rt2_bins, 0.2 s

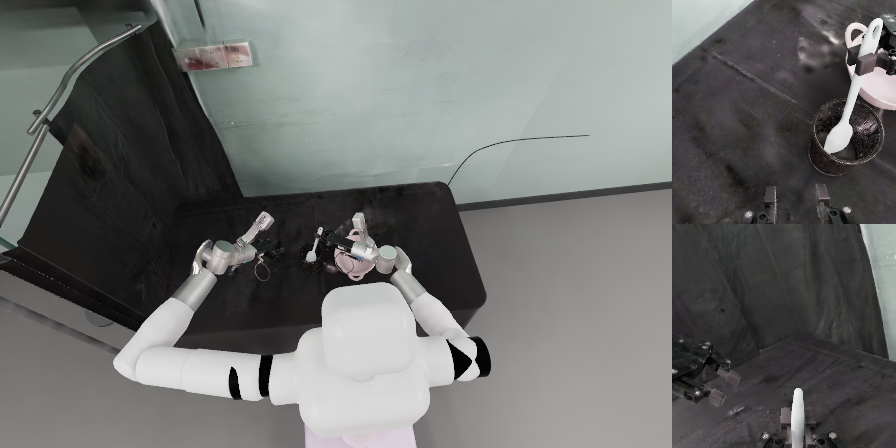R 505 71 181, 49 87 -1, 84 -47 -29, 10. L 472 223 173, 48 -54 -69, -75 -66 0, 33. Camera -146 47 1271, 53 -3 -84, -8 -100 -1

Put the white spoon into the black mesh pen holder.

0 128 128 123 128 128 128 255 128 128 128 128 128 128 132
